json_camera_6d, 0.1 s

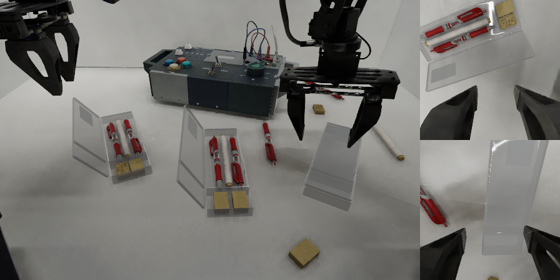R 190 -7 412, 11 84 53, 90 14 -41, 67. L -221 -94 364, 0 80 60, 4 60 -80, 40. Camera 312, 0 -81 -59
{"right": {"position": [0.190, -0.007, 0.412], "rotation": [0.417, -0.527, 0.740, 0.902, 0.142, -0.407], "gripper": 0.067}, "left": {"position": [-0.221, -0.094, 0.364], "rotation": [0.999, -0.029, 0.034, 0.044, 0.597, -0.801], "gripper": 0.040}}

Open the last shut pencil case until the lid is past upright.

{"right": {"position": [0.202, 0.003, 0.418], "rotation": [0.461, -0.521, 0.718, 0.879, 0.158, -0.450], "gripper": 0.068}, "left": {"position": [-0.221, -0.094, 0.364], "rotation": [0.999, -0.028, 0.033, 0.043, 0.598, -0.801], "gripper": 0.039}}
